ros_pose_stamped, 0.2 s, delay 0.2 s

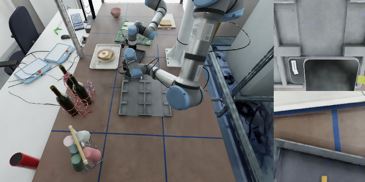R 456 27 19, 0 0 -100, -10 -99 0, 18. L 443 279 87, -1 -36 -93, 100 -1 0, 76. Camera 369 1127 995, 3 -58 -82, -100 -4 -1
right_pose: {position: {x: 0.4560, y: 0.0265, z: 0.0188}, orientation: {x: 0.999, y: -0.052, z: 0.002, w: 0.000}}
right_gripper: {position: 0.0185}
left_pose: {position: {x: 0.4430, y: 0.2793, z: 0.0869}, orientation: {x: 0.698, y: 0.693, z: -0.130, w: 0.126}}
left_gripper: {position: 0.0761}

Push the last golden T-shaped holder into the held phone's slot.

right_pose: {position: {x: 0.4563, y: 0.0266, z: 0.0184}, orientation: {x: 0.999, y: -0.052, z: 0.004, w: 0.001}}
right_gripper: {position: 0.0111}
left_pose: {position: {x: 0.4431, y: 0.2792, z: 0.0868}, orientation: {x: 0.698, y: 0.693, z: -0.131, w: 0.126}}
left_gripper: {position: 0.0357}
